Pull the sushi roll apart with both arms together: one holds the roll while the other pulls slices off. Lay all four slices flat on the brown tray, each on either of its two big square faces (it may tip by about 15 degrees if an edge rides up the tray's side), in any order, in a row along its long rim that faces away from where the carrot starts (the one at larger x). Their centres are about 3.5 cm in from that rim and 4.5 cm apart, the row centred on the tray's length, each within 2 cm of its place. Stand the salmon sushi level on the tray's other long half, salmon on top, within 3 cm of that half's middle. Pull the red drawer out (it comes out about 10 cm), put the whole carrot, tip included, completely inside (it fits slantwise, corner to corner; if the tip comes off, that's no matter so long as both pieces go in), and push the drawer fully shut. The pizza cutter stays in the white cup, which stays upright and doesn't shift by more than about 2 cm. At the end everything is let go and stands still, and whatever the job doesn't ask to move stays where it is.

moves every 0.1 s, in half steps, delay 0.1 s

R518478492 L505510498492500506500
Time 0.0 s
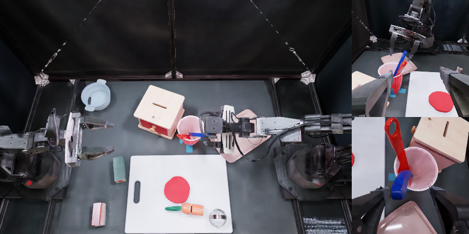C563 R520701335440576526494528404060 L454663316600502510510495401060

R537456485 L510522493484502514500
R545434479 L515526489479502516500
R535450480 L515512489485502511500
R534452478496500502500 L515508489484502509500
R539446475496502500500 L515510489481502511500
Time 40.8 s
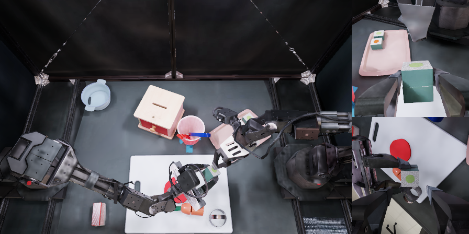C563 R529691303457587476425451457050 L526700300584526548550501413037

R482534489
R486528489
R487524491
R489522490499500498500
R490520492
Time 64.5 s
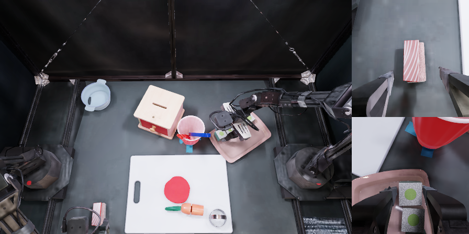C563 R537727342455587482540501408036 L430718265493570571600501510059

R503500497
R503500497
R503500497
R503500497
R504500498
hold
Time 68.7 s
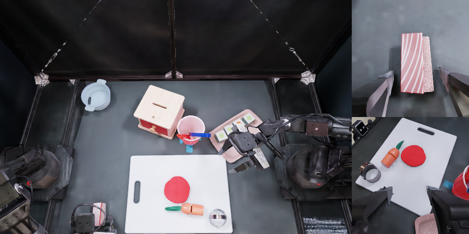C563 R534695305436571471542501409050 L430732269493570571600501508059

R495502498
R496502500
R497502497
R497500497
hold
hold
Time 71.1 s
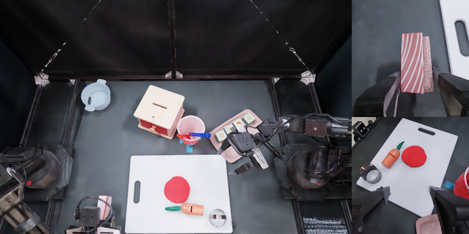C563 R533695305436571471542500409059 L438719273500569573600504496037

L585476518496530495490
L587476517495530494490
L589476517495532494490
L586476516495530494490
L587474517496530495490
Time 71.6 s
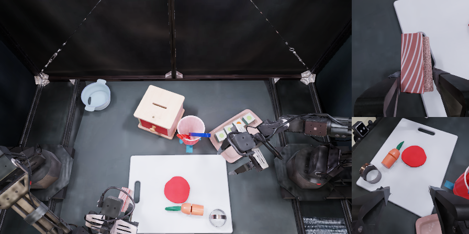C563 R533695305436571471542500409059 L455716279516569570597504474037

L590472518496532495490
L590472518497530493490
L590472518497530493490
L592470518497532493490
L589470517497532493490
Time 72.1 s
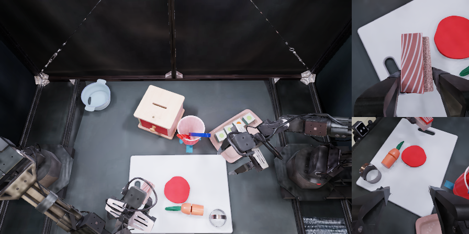C563 R533695305436571471542500409059 L471715285530570565588506454037

L589468517495532494490
L593464517496532491490
L591464516496532491490
L590464518496532491490
L593464517497534493490
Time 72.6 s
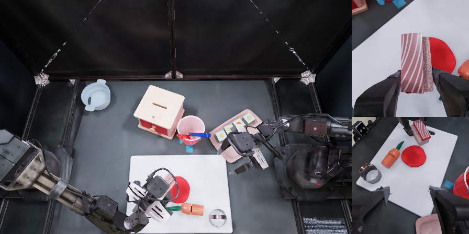C563 R533695305436571471542500409059 L488713290543571555576505435037

L592464518497532493490
L592464518497530493490
L592470518498532492490
L589472517497530493490
R488512497 L587472517498530495490
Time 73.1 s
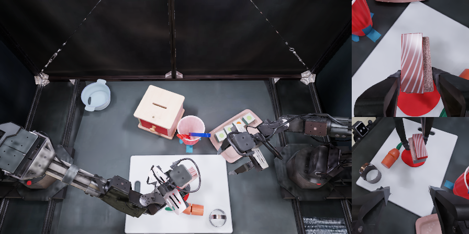C563 R533695305436571471542500409059 L505710296554572543559504419037

R480524494 L581472514498528495490
R475526489 L573470511497524493490
R481524487 L564472506497520493490
R487516491 L547472501497514493490
R489516490 L531474495497508493490
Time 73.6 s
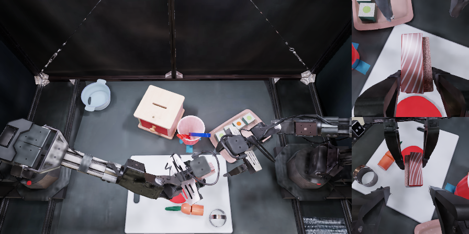C563 R529699304436571471541500409059 L517708300560573533544504410037

R486518489 L521476493498504492490
R488518488 L517474490498504492490
R489516490 L516476491498504492490
R491514489 L516476491498504492490
R489512490 L516476491498504492490
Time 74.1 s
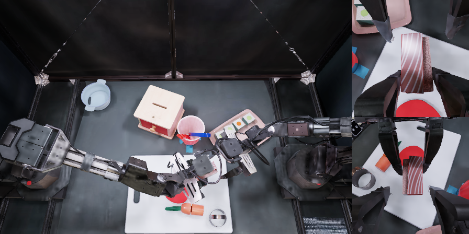C563 R526703303436571471541500409059 L519708300561573531543504410037

R489512490 L515478493499502494490
R491510491 L508482494
R494504492 L505488496
R498500495 L501492497
R499498494 L500494500
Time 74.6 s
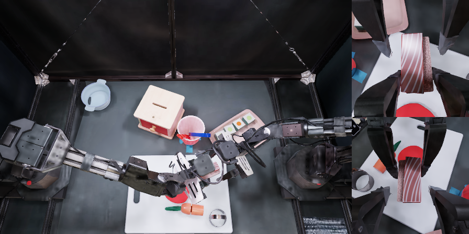C563 R525705303436572471541500409059 L520706300563572531542502409037

R499498494 L500494500
R498498495 L500496500
R499498498 L500496500
L500496500
L500496500
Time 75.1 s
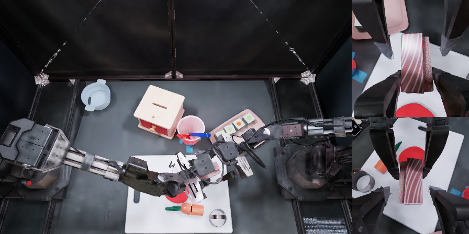C563 R524705302436571471542500409059 L520706300563571531542502409037

L500496500
hold
hold
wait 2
R500500500500502500460
R500500500501502502460
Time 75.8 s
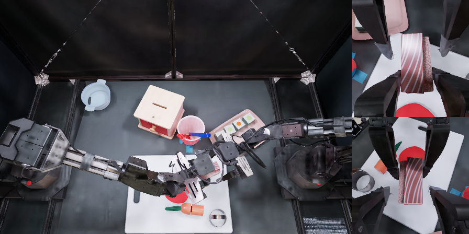C563 R524705302436571471542500409052 L520706300563571531542502409037

R502500499498500501460
R500500500498502501467
R502500499500502500467
R502500499500502500467
hold
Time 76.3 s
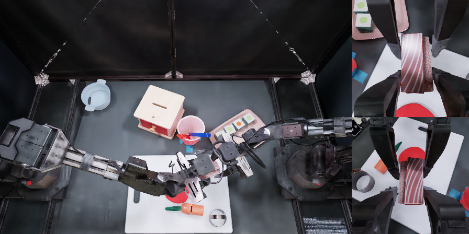C563 R524705302436571471542500409034 L520705300563571531542502409037

hold
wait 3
L500502500500500500514
L500502500500500500514
L499502498500500500512
hold
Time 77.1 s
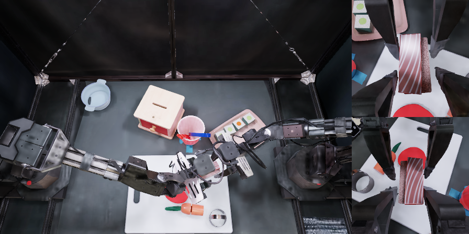C563 R524705302435571472541501409034 L521705300564571530541502409049

hold
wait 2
R528472514 L466470487
R559442528 L432438476502498499500
R567454546500496500490 L416446479504492494500
R564482554501494497490 L414476489509486491500
